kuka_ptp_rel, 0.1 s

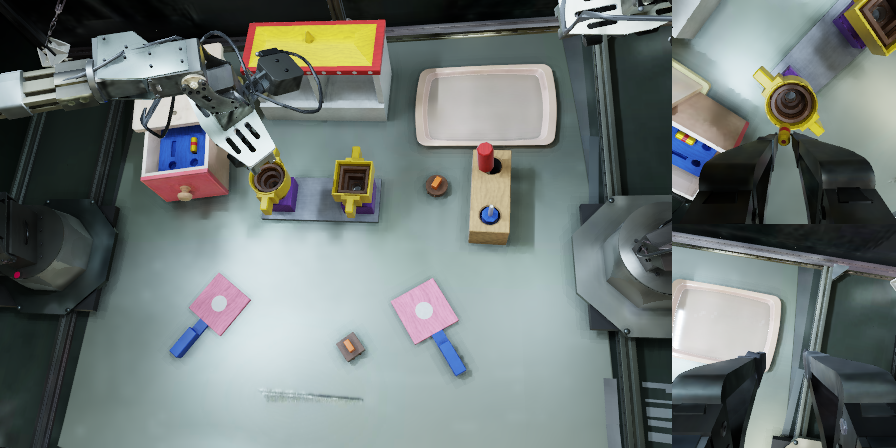R joints -66 -36 36 -7 65 18, 244 -377 222, 42 7 -90, 16 -99 0, 26. L joints 16 10 1 0 80 -27, 110 93 156, 0 2 -100, -73 -68 -2, 10. Camera -241 -192 854, 33 20 -92, 7 -98 -18

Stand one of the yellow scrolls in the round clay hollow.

R: GRIP(26.2)
L: PTP_REL {A1 -0.04, A2 0.19, A3 0.39, A4 -0.03, A5 -0.36, A6 -0.12}
L: GRIP(0.0)
